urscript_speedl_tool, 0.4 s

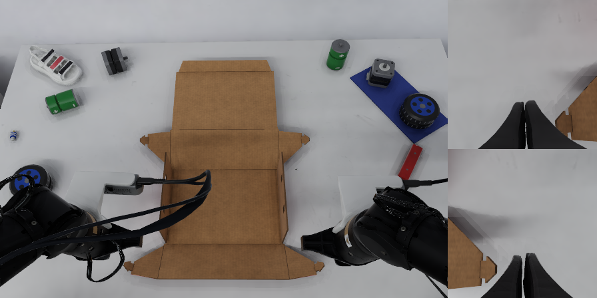R 170 626 170, 0 99 15, 100 0 -2, 0. L -202 626 179, 0 99 15, 100 1 -2, 0. Camera 706, -2 87 49, 100 2 0

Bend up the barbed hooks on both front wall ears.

speedl(in_tool([-0.037, 0.000, 0.056, 0.03, 0.01, -0.02]), a=5) # right
rq_move(255) # right
speedl(in_tool([-0.047, 0.008, 0.055, 0.00, -0.02, -0.02]), a=5) # left
rq_move(255) # left
